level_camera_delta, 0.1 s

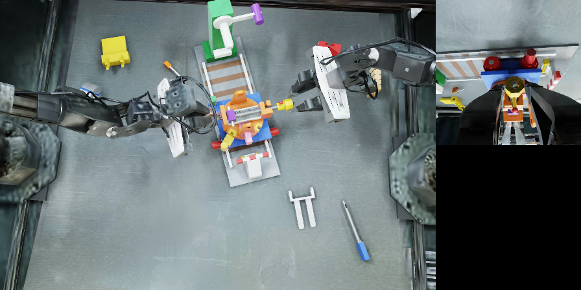R 161 843 305, -50 86 -10, 21 0 -98, 21. L -3 834 271, 86 47 20, -24 2 97, 0. Camera 948, 1 97 25, 100 -1 0

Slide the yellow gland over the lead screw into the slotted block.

R497500499500499500479
